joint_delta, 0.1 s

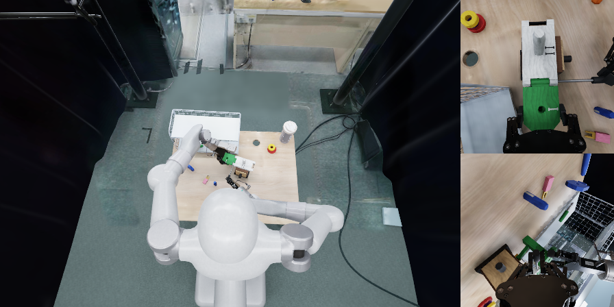R joints 34 37 -92 -107 -68 32 31, 361 19 107, 64 45 -62, 20 68 71, 11. L joints -66 12 92 -34 -23 -6 -66, 495 43 109, -13 -49 -86, -96 28 -1, 62. Camera -17 -4 1415, 38 2 -92, 3 -100 -1

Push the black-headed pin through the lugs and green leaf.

R500500500502500501500489 L500500500500500500500459
